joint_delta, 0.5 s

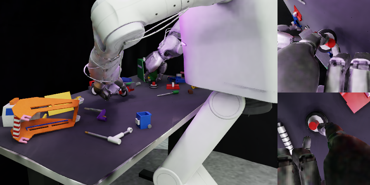R joints 105 -40 -52 100 -117 11 -29, 458 -235 45, 25 -44 -87, -87 -49 0, 25, tips -39 -78 198, -35 -110 197, -18 -75 99, 1 -78 91, 19 -87 80. L joints 69 -45 -5 82 -62 5 -6, 443 65 47, -26 -72 -64, 92 3 -40, 14, tips -40 85 193, -39 106 194, -17 75 101, 3 76 93, 21 82 84. Camera -227 922 338, 54 -80 -26, -83 -56 0

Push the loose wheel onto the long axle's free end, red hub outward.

R480493513486487502506501 L500500500500500500500486t500500500i500500500
